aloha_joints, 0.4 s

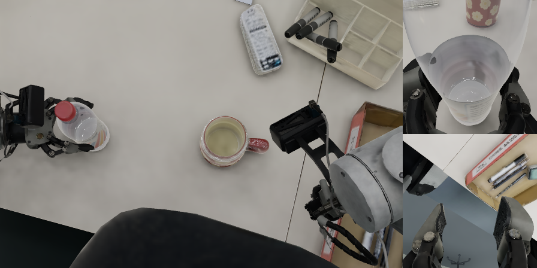R joints 55 -48 -36 -126 33 23 72, 284 -160 294, -1 0 -100, 71 -70 0, 59. L joints 83 -27 -50 -79 78 -40 53, 311 263 94, 34 -92 -20, -94 -34 0, 68. Camera 183 5 1018, 19 6 -98, 28 -96 0
[1.453, -0.470, -0.867, -1.378, 1.362, -0.693, 0.924, 0.56, 0.955, -0.829, -0.626, -2.194, 0.578, 0.400, 1.265, 0.49]

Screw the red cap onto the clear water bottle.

[1.416, -0.462, -0.813, -1.370, 1.346, -0.675, 0.932, 0.44, 1.027, -0.818, -0.701, -2.213, 0.597, 0.372, 1.242, 0.50]
